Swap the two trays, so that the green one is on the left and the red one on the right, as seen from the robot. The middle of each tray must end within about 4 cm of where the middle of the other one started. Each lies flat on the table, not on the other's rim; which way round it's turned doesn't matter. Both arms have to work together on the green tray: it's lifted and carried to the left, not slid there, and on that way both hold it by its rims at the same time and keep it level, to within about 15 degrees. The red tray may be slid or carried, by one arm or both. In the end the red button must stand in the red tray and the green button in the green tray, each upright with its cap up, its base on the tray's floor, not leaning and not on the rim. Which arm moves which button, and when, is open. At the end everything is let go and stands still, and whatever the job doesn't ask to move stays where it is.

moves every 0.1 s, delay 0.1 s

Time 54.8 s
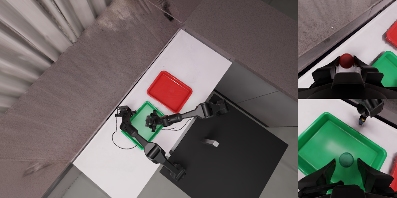C579 R502805259448585503507500600062 L457805284489579560598500519036

R516469500 L501459500
R509484501 L500466499
R505495501 L500475499
R504500502 L500481499
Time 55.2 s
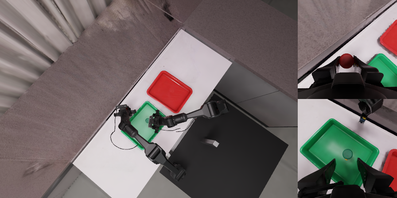C579 R505796258446584503506501600062 L457796284489579560598500518036

R503500502 L500482499
R502499501 L500481499
R502498501 L499481499
R501498501 L499482500
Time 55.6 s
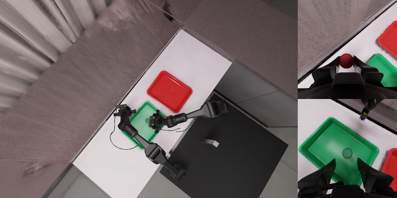C579 R506796258447585503506500600062 L458793284489580559598500518036

R500498500 L499486500
L499490500
L499491499
L499491499
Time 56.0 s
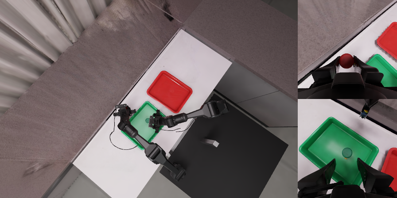C579 R506796258447585503507500600062 L457791284489580560598500518036

L499491500
L499492500
L500493500
L500495500
L500498500
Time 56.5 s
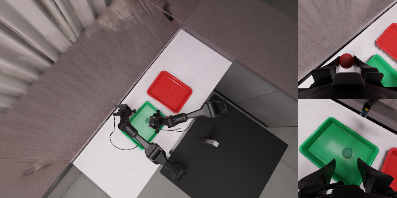C579 R506796258447585503507500600062 L457789284488579560598501519036

hold
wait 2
R509499508500502500500
R518499516500504500500
R525499524500506500500 L511502505
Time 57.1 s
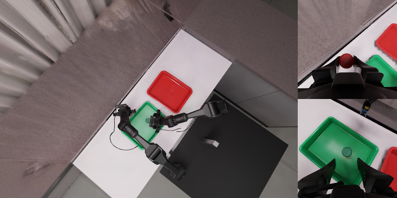C579 R508796259448585503508501600062 L457789284488579560598501519036

R527499529500506500500 L523502509
R528500531501507500500 L533501514500501500490
R529501531501507500500 L539500518
R530503531501507500500 L540500518
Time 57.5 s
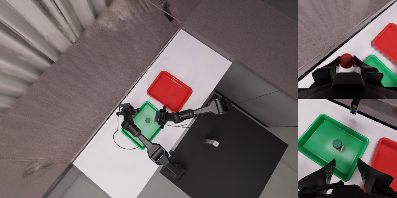C579 R518793268448585507516502599062 L465789286489579560598500518036

R530504531501506500500 L539500517501501500490
R530505531501506499500 L538501516
R530506530501506499500 L537502516
R530507530502507498500 L537502516500500501490
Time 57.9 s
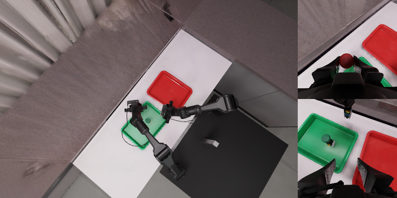C579 R528791277448585511524503597062 L479789292490579561599499516036

R531508530502507498500 L537503517500501501490
R531508531502507497500 L538503517
R531509531501506497500 L537504516
R531510530501506497500 L537503516500501501490
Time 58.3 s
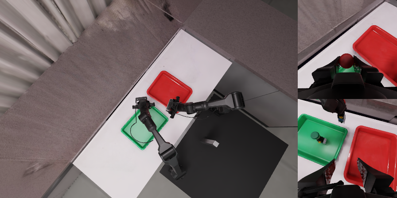C579 R538790287449585515533503594062 L493788297491579561599499515036

R532511530501506497500 L537503516
R532512529501506496500 L536503517
R532512529501506496500 L537503517500501501490
R532513528501506495500 L537503517
